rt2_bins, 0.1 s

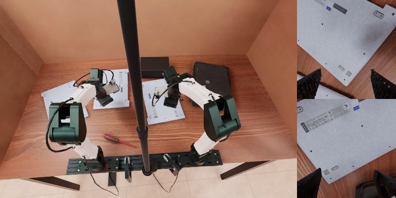R 307 -137 123, 26 7 -96, 93 -28 23, 72. L 361 227 109, 41 -3 -91, -80 -50 -35, 73. Camera -194 -4 906, 55 -2 -84, -5 -100 -2

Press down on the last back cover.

1 128 128 128 128 128 128 52 128 128 128 128 128 128 52
